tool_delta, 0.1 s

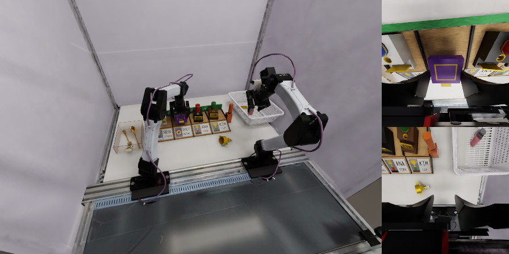R 361 525 725, -10 83 55, 98 0 19, 60. L -70 664 819, -3 95 32, 99 -2 14, 78. Camera 756, 0 68 74, 100 0 0

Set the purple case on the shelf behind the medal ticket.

R500500500500500500501 L531504499502504494459
